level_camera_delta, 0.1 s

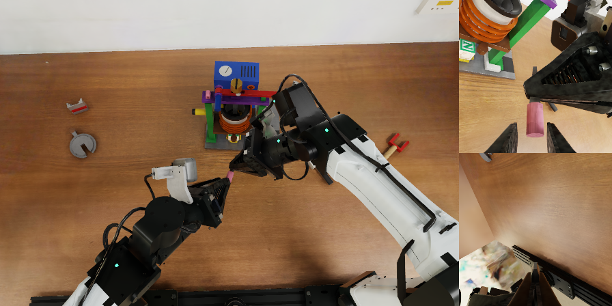R 15 587 209, -75 66 -4, 65 73 -23, 3. L -13 579 166, 59 39 70, 71 -67 -22, 24. Camera 787, 1 93 37, 100 -1 0

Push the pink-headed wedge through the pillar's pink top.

R500500500500500500497 L501501501500499498501
